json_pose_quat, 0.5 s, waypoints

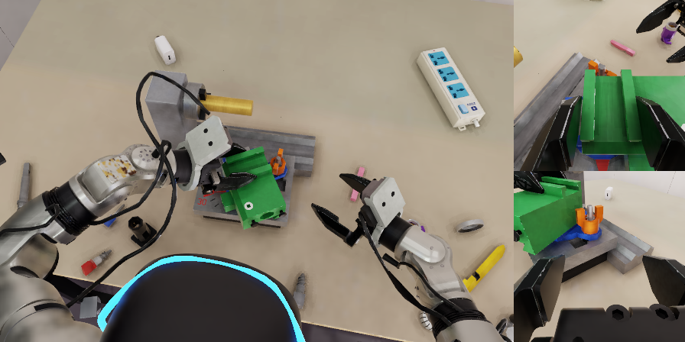R 349 -74 92, 44 87 -22, 89 -45 -1, 70. L 344 69 125, 52 -70 -49, -80 -60 0, 46. Camera 46 -38 710, 44 13 -89, 28 -96 0
{"right": {"position": [0.349, -0.074, 0.092], "rotation": [0.331, -0.666, -0.407, -0.530], "gripper": 0.070}, "left": {"position": [0.344, 0.069, 0.125], "rotation": [0.225, 0.772, -0.389, 0.450], "gripper": 0.046}}

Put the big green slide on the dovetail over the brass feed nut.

{"right": {"position": [0.343, -0.084, 0.090], "rotation": [0.313, -0.690, -0.379, -0.531], "gripper": 0.034}, "left": {"position": [0.345, 0.068, 0.128], "rotation": [0.222, 0.774, -0.387, 0.449], "gripper": 0.058}}
